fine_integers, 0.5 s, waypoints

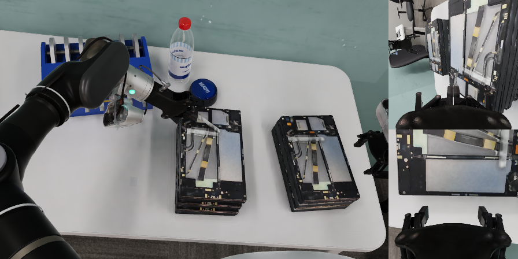R 419 -366 114, -1 21 -98, 100 5 0, 69. L 489 70 193, -7 -82 -57, 5 57 -82, 1. Camera -4 206 932, 52 -15 -84, -7 -99 13
41936,-36562,11449,-20574,-21630,-2167,6946,48913,6993,19285,-1147,-27471,14301,70

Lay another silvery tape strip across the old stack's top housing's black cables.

41572,-31830,12638,-20916,-21424,-2162,6960,49106,7729,15607,-1332,-29185,9862,0
